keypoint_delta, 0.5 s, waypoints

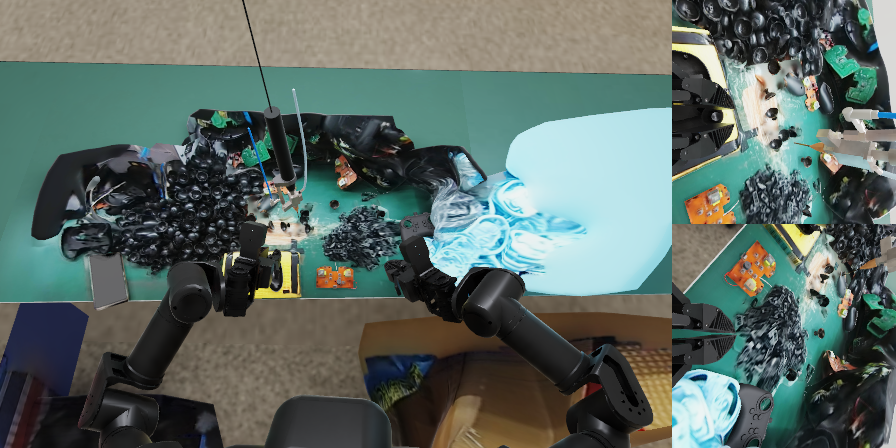R 148 1111 477, -40 71 58, 82 0 57, 1. L -146 1098 505, 17 72 67, 97 0 -25, 17. Camera 1150, 1 88 47, 100 -1 0

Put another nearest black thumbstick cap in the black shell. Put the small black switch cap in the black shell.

R500501500503500503495500497 L453513493492499503501499499
